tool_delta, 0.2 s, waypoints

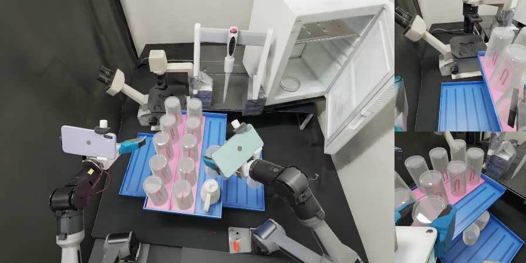R 47 662 352, -50 59 63, 78 -1 63, 56. L -271 656 433, 17 44 88, 98 -2 -18, 116. Camera 993, -1 83 56, 100 1 0

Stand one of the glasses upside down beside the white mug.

R510498495501505500459 L516479526502501501501
